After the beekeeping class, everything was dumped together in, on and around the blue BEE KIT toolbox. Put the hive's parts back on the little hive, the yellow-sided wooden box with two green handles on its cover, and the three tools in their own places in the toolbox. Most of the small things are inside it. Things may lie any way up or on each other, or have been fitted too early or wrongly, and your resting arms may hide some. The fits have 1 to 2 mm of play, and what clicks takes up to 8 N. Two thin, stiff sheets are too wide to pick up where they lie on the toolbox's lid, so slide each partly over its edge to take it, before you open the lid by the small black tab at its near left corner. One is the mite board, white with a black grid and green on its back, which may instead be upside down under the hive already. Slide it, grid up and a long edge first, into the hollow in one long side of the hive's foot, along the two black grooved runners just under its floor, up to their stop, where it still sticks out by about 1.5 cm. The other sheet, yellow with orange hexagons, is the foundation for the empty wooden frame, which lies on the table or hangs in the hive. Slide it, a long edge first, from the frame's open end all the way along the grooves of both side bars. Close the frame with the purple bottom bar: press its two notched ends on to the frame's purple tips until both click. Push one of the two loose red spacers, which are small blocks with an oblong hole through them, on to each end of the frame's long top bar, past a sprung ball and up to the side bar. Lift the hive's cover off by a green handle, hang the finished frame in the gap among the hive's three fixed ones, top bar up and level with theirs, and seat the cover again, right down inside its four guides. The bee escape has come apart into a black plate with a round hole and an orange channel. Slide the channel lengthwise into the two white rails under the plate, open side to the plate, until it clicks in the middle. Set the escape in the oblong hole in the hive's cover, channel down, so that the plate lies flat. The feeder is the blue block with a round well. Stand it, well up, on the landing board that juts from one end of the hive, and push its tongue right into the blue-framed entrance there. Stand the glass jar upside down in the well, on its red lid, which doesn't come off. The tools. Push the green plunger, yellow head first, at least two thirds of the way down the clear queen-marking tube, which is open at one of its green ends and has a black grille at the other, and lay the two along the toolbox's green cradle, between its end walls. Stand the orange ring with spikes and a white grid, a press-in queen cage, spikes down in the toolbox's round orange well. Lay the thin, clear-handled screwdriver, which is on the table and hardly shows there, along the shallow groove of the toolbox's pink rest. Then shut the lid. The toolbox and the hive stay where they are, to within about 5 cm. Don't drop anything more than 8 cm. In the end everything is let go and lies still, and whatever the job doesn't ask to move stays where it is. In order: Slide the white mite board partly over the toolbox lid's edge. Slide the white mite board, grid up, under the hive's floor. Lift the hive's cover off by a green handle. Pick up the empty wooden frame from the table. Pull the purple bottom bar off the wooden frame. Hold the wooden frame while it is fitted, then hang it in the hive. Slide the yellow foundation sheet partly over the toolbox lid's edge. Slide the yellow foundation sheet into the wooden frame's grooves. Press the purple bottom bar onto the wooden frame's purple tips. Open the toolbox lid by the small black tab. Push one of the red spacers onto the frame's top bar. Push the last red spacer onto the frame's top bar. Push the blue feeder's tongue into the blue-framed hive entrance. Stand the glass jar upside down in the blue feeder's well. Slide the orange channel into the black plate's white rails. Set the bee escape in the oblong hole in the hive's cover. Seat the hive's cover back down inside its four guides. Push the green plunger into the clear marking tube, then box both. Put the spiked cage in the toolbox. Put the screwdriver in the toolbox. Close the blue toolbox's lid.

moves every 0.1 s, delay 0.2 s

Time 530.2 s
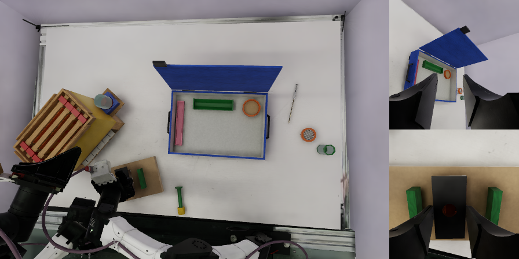C582 R411711223483582555596502527046 L418629253529521593557418501036

R506506499498501498490
R506505499498501497490
R506505499498501497490
R506505499498501498490
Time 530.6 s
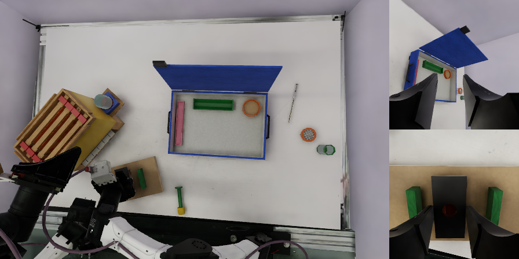C582 R411711222483582555596502527046 L418629253529521593557418501036

R506505499
R505504499
R505504500
R505503500
R505503500
R505503500
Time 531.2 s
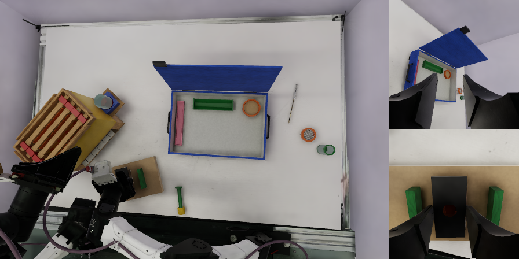C582 R411712222483582555596502527046 L418629253529521593557418501036

R505503500
R505503500
R505503500
R505503500
R505503500
R505502499
R506501498500500498490
R506500498
R507499497
R507499497
R507499497
R507499497500499497490
R507499497500499497490
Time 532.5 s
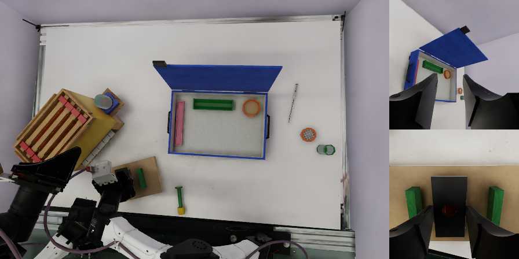C582 R411712222482582555596503526046 L418629253529521593557418501036

R507499497500499497490
R506499498500500497490
R505499498
R505499498
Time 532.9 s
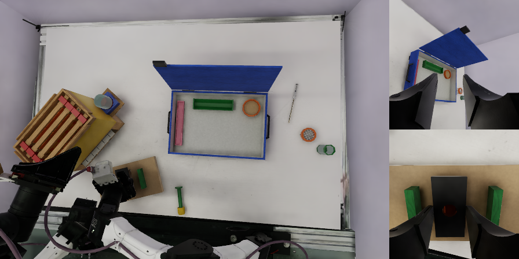C582 R411712222483582555596503526046 L418629253529521593557418501036

R505499498
R504499498
R502499499
R499498500
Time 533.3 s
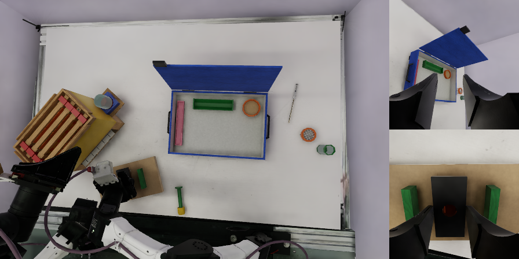C582 R413712222484582555597501526046 L418629253529521593557418501036

R488495503501499505490
R485494503502499507490
R485494503502499507490
R487495503500499506490
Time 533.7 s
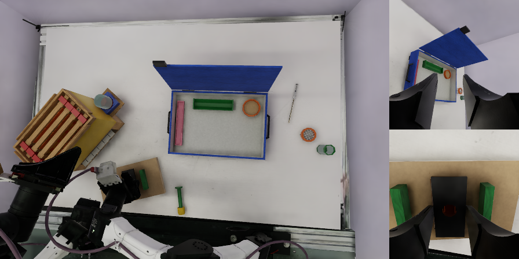C582 R417713221490584554596495526046 L418629253529521593557418501036

R488496503499500505490
R489496503498499505490
R489497501497499504490
R490497501496499504490
R491497501496499503490
R493498501496499502490
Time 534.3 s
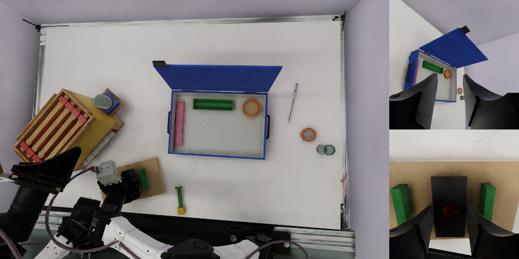C582 R416713221489585552596496526046 L418629253529521593557418501036

R494498501496499501490
R495498501497500501490
R496497501
R497497501
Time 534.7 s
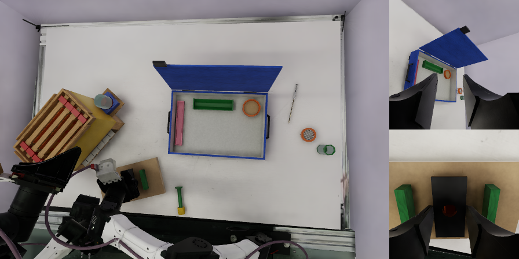C582 R415713221488586549596499527046 L418629253529521593557418501036

R497496501
R497497501
R497498501
hold
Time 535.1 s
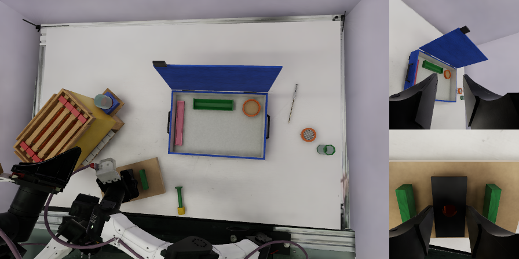C582 R415713221487587548596499527046 L418629253529521593557418501036

hold
hold
hold
hold
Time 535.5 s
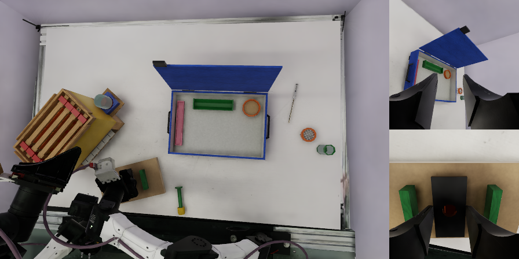C582 R414713221487587548596500527046 L418629253529521593557418501036

hold
R501500501
hold
R502501501
R502501501
R502503501
R502504500
R502506500
R502508500
R501507500
R500505500
R500503500
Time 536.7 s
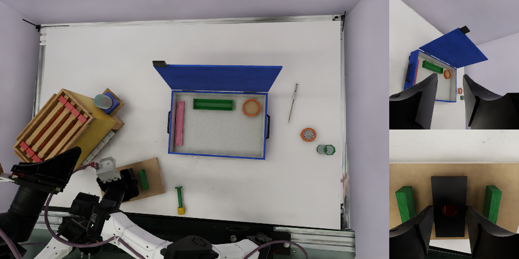C582 R415714221488587548596499526046 L418629253529521593557418501036

R501503500
R501503500
R501502500
hold
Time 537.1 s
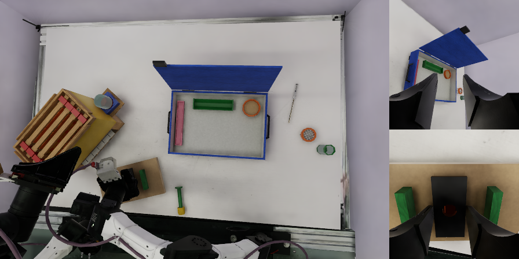C582 R415715221487587548596499526046 L418629253529521593557418501036

hold
R500500500499500500516
R500500500499500500516
R500496500499500500516
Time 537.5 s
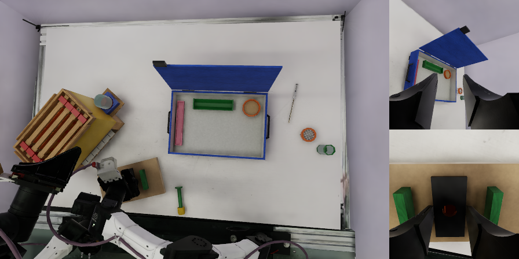C582 R415715221487587548596500526046 L418629253529521593557418501036

R500493499
R500487498
R500481498
R501472497
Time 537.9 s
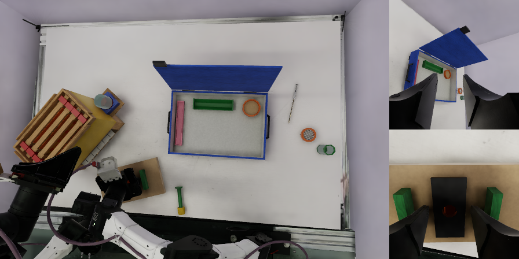C582 R415715222487587548597500526061 L418629253529521593557418501036

R501464497
R502469497
R503477497
R504484496
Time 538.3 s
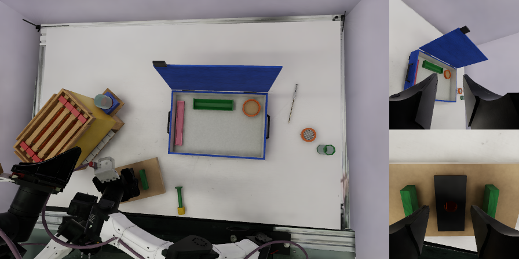C582 R414710222487587547596500526061 L418629253529521593557418501036

R503486497
R501485497
R500485498
R499486498
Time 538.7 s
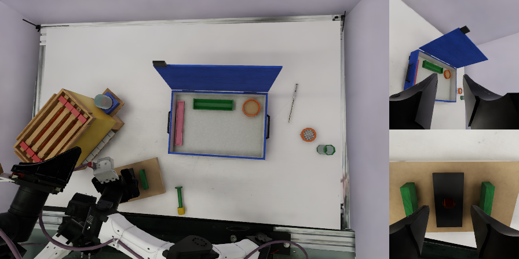C582 R415709221488587547596499526061 L418629253529521593557418501036

R499488499
R500492499
R500494500
R499496500
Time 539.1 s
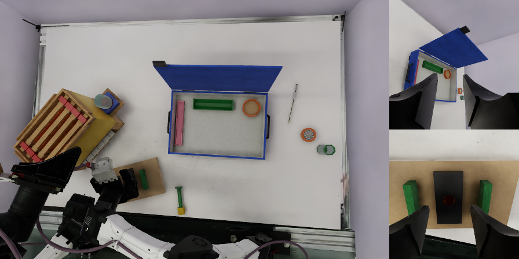C582 R415707221488588547596499526061 L418629253529521593557418501036

R498498500
hold
hold
hold
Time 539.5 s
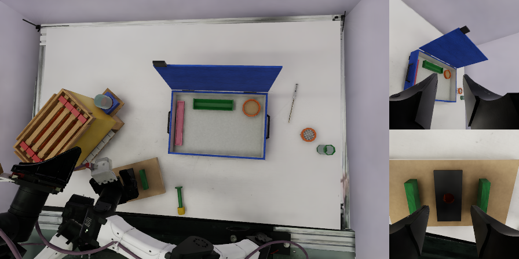C582 R416705221488587547596499526061 L418629253529521593557418501036

R503500503501502500495
R507498505501503500495
R516493511502506499500
R525489515503509499500
R537488520504512497500
R546489524505515495500
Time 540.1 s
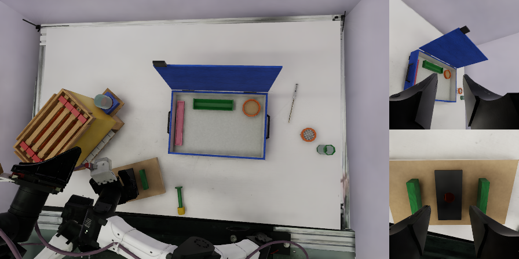C582 R416703222487587547597501525057 L418629253529521593557418501036

R543493522505514494500
R544495520505514494500
R546496519505514493500
R551496519505515493500
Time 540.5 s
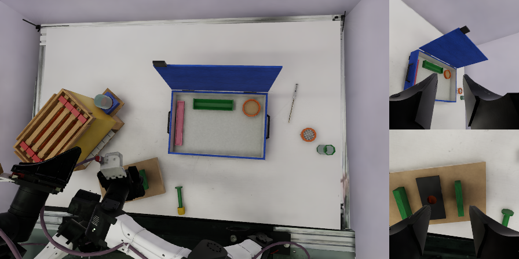C582 R426697227492586551599501514057 L418629253529521593557418501036

R540497516505513493500
R542497515506513494500 L500503499499500501500
R543498514506513493500 L499505498499500502500
R552498515506515492500 L499508496498500503500
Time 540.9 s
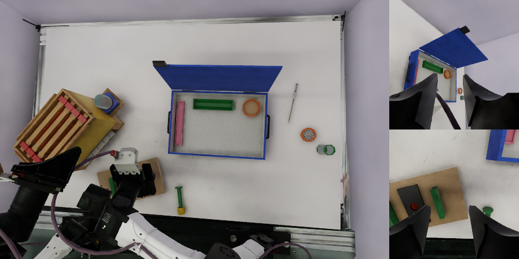C582 R437692232500584554600499502057 L418629253529521593557418501036

R544497514505513493500 L499509496498499503500
R547496514506514493500 L497514493497499505500
R548498512506514492500 L495518491496498507500
R554500510506514491500 L492522489495497509500
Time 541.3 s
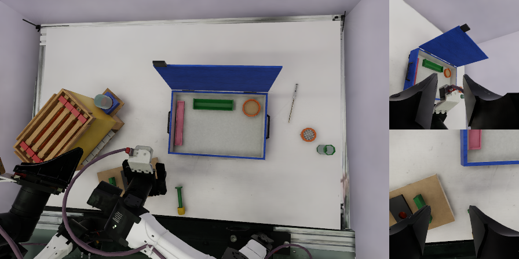C582 R448689235507582557600498490057 L419630252530521593558418500036

R546500510505512492500 L491519491496497508500
R548499509506513492500 L489524490495496510500
R549499507506513492500 L487528488494496512500
R555501506506515490500 L487532485493496514500
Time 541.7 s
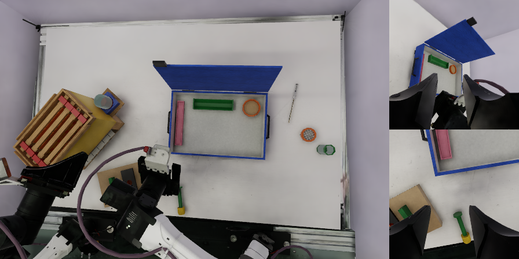C582 R460685237515580558598497479057 L419634250529525592561421502036

R548502505505512491500 L488528487494497513500
R548501505506513491500 L485530486493496514500
R550503503506513490500 L484534485493496515500
R555503503506514490500 L483539481492496517500
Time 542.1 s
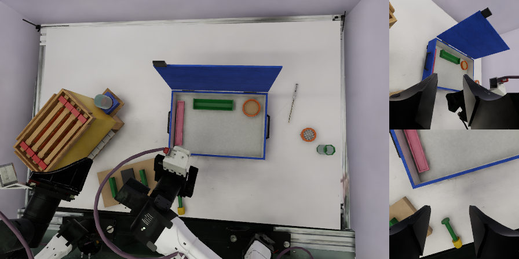C582 R472682238523577560595497468057 L418641246526531591568427506036

R547503503505512490500 L484533484493496515500
R548504505505512491500 L482535484492496516500
R548506508505512491500 L481538484491496516500
R554510509505513491500 L480546480490496518500
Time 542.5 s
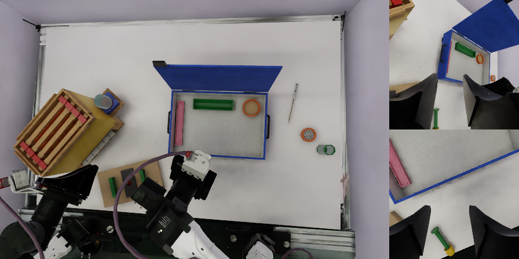C582 R484680238531574560590497457057 L417649241522539589576435509036

R554511516506513492500 L479549478489496519500
R549512521507511493500 L478549477488496518500
R546514525507510494500 L477549478488495518500
R532513521505506493500 L479536484491495513500
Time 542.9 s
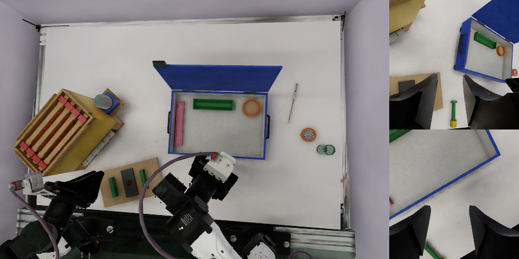C582 R499681239541571557583496445057 L414660236517549586584447513036

R531513522505505493500 L479534484492495513500
R533513523505504493500 L479533483492495513500
R541516525505506493500 L479539480491495515500
R536513522504505494500 L480533483492495513500
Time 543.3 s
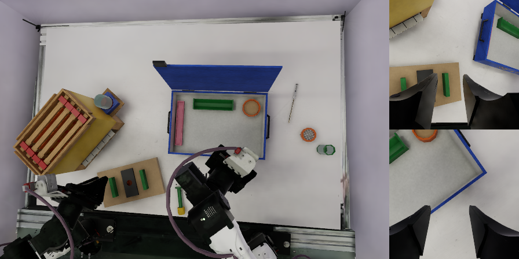C582 R509683244546568557578500437057 L411671231511557581589458517036

R534512521505504493500 L479531485493495513500
R536512519505504493500 L479531486494494514500
R543514518505505492500 L480535484493495515500
R538511516504505493500 L481529487494495514500
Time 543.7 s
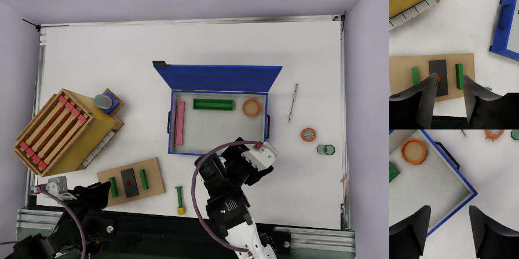C582 R520685250551565557573502432057 L409679226506563577592467519036

R537510514504505492500 L480526489495495513500
R538510513504505492500 L481524490496494513500
R545512510504506491500 L481527488496495514500
R539510508503506492500 L482522490497495513500
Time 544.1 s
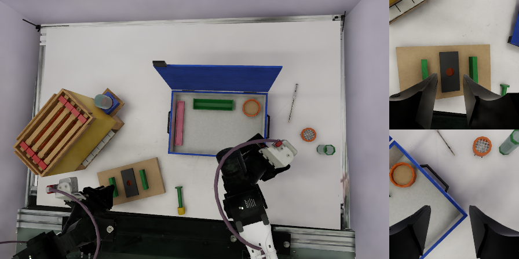C582 R532686253557560556569503427057 L408688222501568573595477521036

R538510506504504492500 L481520491498495513500
R538512505505504491500 L480517492499495512500
R544516502505504491500 L479519491499495513500
R546520499505504490500 L478520492499496513500
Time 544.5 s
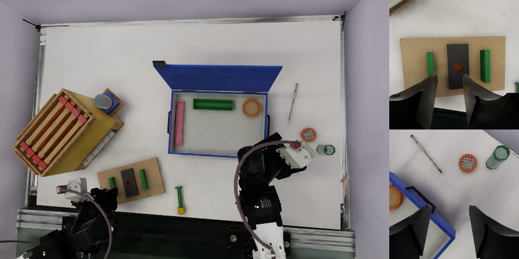C582 R544688253563555555564504423057 L408695219496572570596484522036

R542522499507502489500 L478519494500496513500
R532521500506499490500 L479514496501496511500
R528522496507497489500 L481512499502496510500
R527521495509496489500 L483511500502497509500
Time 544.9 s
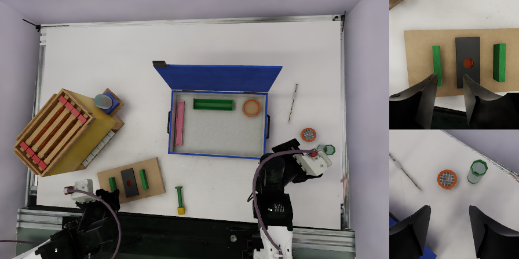C582 R558693250571547552559501419057 L406701216490573567597492523036

R520517496508496490500 L484508502502497508500
R518514495508496490500 L486507503503497507500
R515508499509496490500 L488505504503497506500
R512508498507497492500 L487504504503497506500
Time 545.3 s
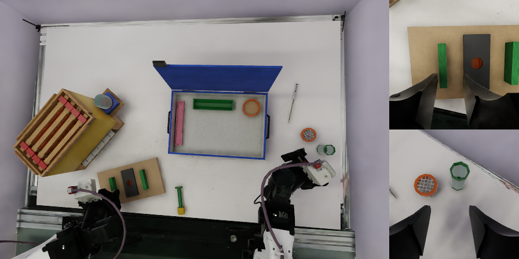C582 R566701245574540554559500419057 L404705215487574566597496524036

R514510498505498493500 L487504504503498506500
R512510503504497494500 L487503504503498506500
R510513502502497495500 L486502503503498506500
R508515503501497497500 L486501503503498506500
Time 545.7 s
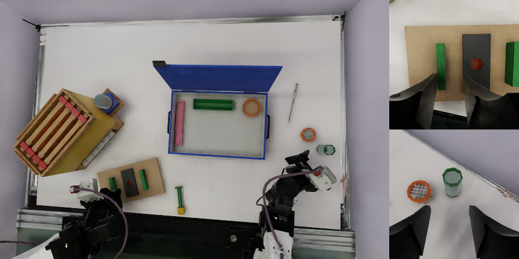C582 R570702243576530558560501420057 L405707215487574566597495524036

R505510506502497498500 L486499503503498506500
R506511506 L486499503503498507500
R505513505 L485499502502498507500
R505513504 L485499502502498507500
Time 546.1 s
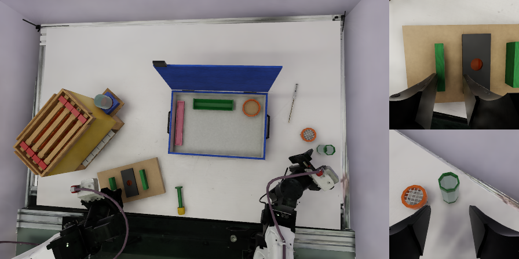C582 R573704244576528559561501421057 L405707215488574567597495524036

R503512503 L487499502502498506500
R502511502 L489500501501498506500
R502510502 L491500500501499505500
R502510501 L494500500
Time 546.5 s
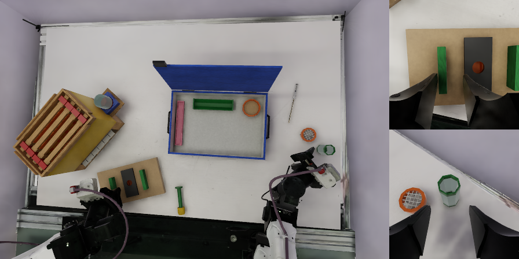C582 R575706245576528559561501421057 L404707216486572568597496525036

R501509500 L497500499
R500508500
R500507499
R500508499
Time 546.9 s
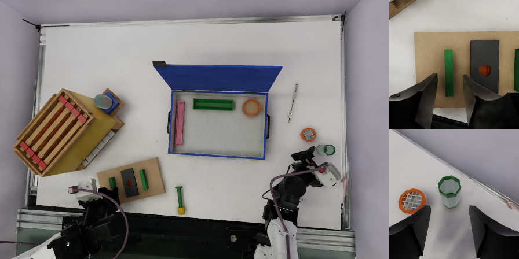C582 R576707246576527560562501421057 L401707216482570569597500525036

R500508499 L502500500
R500508498 L502500500
R500506497 L502500500
R500503498 L502500500
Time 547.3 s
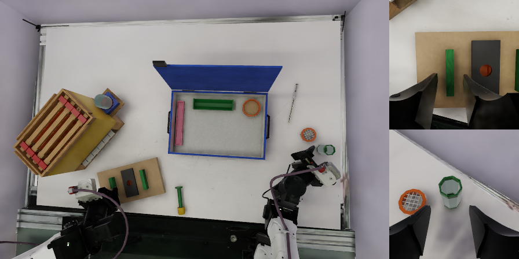C582 R576708246575527560562501422057 L401707216482570569597500525036

L502500500
hold
hold
hold
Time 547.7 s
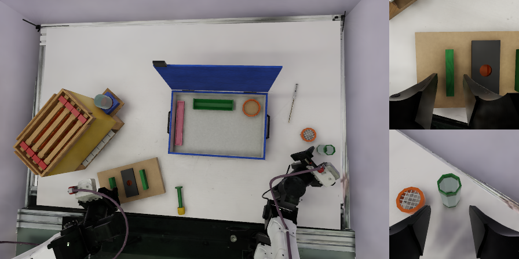C582 R576709246575527560562500422057 L401707216482570569597500525036

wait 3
L501504501
L500507501
L499512501499500500500
L498513502
L499513502
L500512502
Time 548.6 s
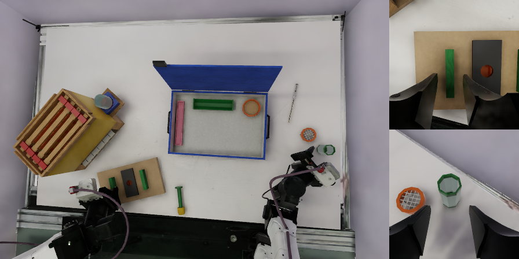C582 R576709246575527560562500422057 L401709216482570569597500526036

L501511502
L501511502
L501511501
L502508500
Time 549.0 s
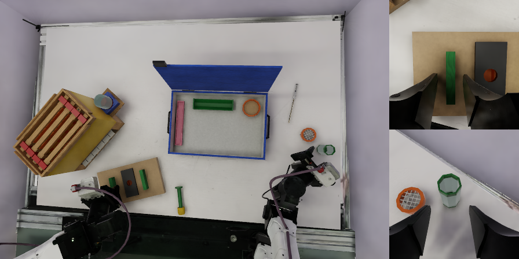C582 R576709246575527560562500422057 L401712217481570569596499527036

L501505500
L501503500
L500503499
L499503498
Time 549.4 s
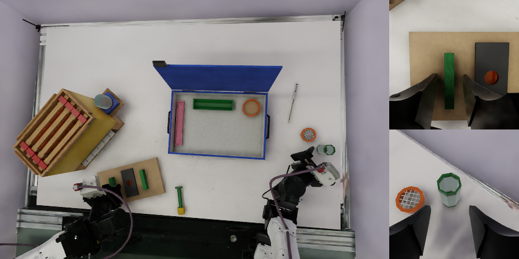C582 R576709246575527560562500422057 L401714218481570569596500527036

L499503498497501501500
L499503498497501501500
L500502498
L501501498
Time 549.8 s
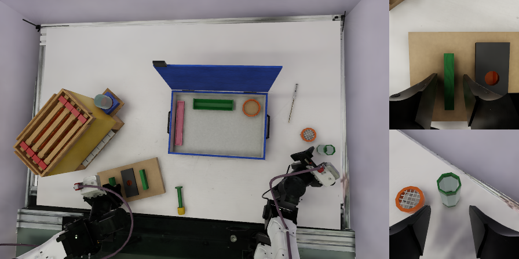C582 R576709246575527560562500422057 L401714218481570568596500526036

hold
hold
hold
hold
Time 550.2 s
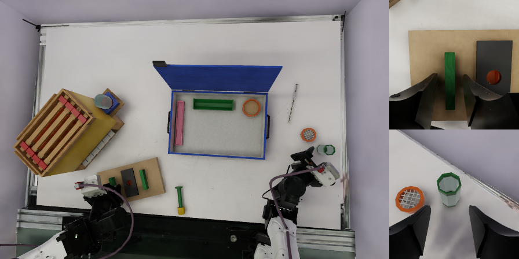C582 R576709246575527560562500422057 L401715217481572567597501526036

L500499500501500500464
L500499501501500500464
L500496501501500500476
L500492501501499500489
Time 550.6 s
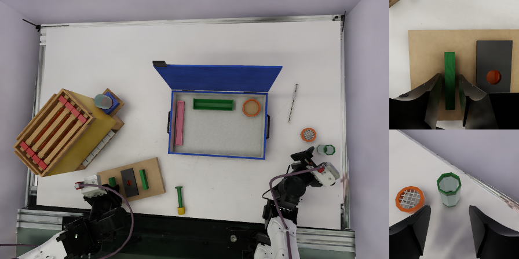C582 R576709246575527560562500422057 L401715217481572567597501526018

L500485501501500500489
L500478501501499500489
L500467501
L502459503
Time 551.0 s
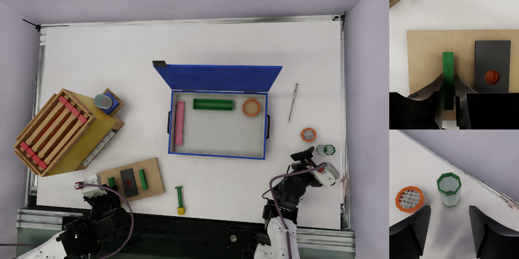C582 R576709246575527560562500422057 L400714217481572567597502526012

L503466503502500498490
L502477503
L500489501
L500492501
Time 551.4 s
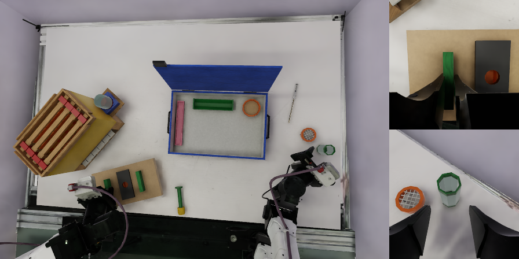C582 R576709246575527560562500422057 L401706217481572567597502526012

L502492503
L503491504503499497490
L505491505503499497490
L505492504503499497490
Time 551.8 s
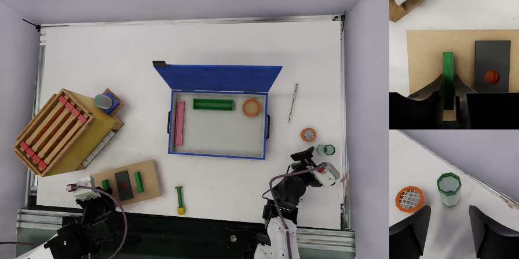C582 R576709246575527560562500422057 L399705216479572566597504525012

L503495503
L500498502
L499499502
L499499502
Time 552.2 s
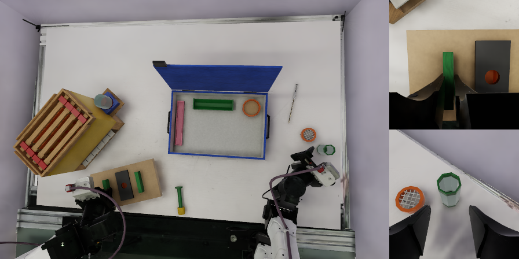C582 R576709246575527560562500422057 L401704217481572567597502525012

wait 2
L501495503
L502490504
L505479506500499502490
L506471508
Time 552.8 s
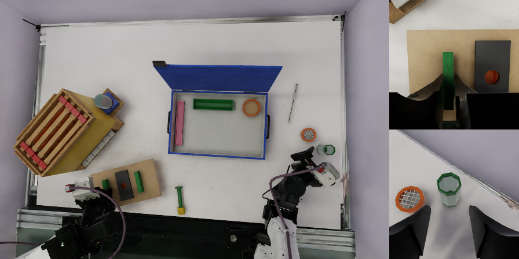C582 R576709246575527560562500422057 L401703217481572567597501526012

L507461509499499505490
L505454510498498506490
L503446510496499508490
L502439511495500508490
